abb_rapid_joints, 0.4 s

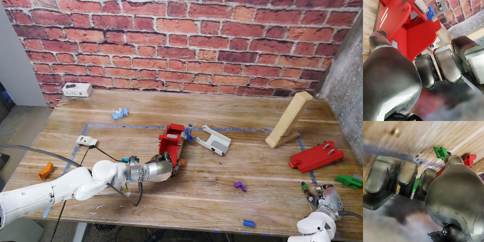R joints -76 -14 11 -119 -29 -54 -4, 479 -492 47, 71 11 -70, -15 99 0, 28, tips 0 -142 245, 1 -179 247, 12 -136 156, 36 -137 150, 50 -146 133. L joints 11 60 84 -100 131 7 17, 574 71 71, 95 -13 -28, -14 -99 -1, 74, tips -50 130 231, -50 219 227, -16 150 130, 6 152 125, 21 163 111. Camera 35 -25 880, 68 4 -74, 7 -100 0
T_ROB_R: MoveAbsJ [-76.0,-13.8,10.9,-119.0,-28.5,-53.6,-3.9], vmax, fine, tool0;
T_ROB_R: g_MoveTo 28.1;
T_ROB_R: Set_thumb [-0.1,-141.9,245.2];
T_ROB_R: Set_index [0.9,-178.7,246.7];
T_ROB_R: Set_middle [12.1,-136.3,155.8];
T_ROB_R: Set_ring [36.1,-137.3,149.7];
T_ROB_R: Set_little [49.9,-145.9,132.7];
T_ROB_L: MoveAbsJ [10.7,60.1,83.7,-100.1,130.9,6.5,17.2], vmax, fine, tool0;
T_ROB_L: g_MoveTo 73.7;
T_ROB_L: Set_thumb [-49.9,130.2,231.4];
T_ROB_L: Set_index [-50.1,219.0,227.2];
T_ROB_L: Set_middle [-16.0,150.0,130.3];
T_ROB_L: Set_ring [5.8,151.7,124.8];
T_ROB_L: Set_little [20.9,163.2,111.0];

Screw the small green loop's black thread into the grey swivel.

T_ROB_R: g_MoveTo 27.9;
T_ROB_L: MoveAbsJ [10.7,60.1,83.5,-99.9,131.2,7.3,17.1], vmax, fine, tool0;
T_ROB_L: g_MoveTo 30.3;
T_ROB_L: Set_middle [-16.0,149.9,130.4];
T_ROB_L: Set_ring [5.8,151.7,124.7];
